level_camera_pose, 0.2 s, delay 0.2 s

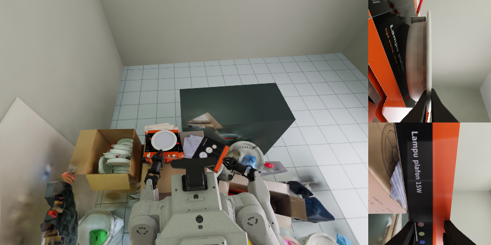R 240 1112 465, -87 1 50, -1 -100 1, 30. L -170 1074 512, 19 12 97, 2 -99 12, 6. Camera 1220, -1 82 57, 100 2 0
R560778366413501550499400501030 L457768378519512597502401512006

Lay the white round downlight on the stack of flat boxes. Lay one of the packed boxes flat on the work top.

R552783356402500520500400501020 L457769378519512597502401512000
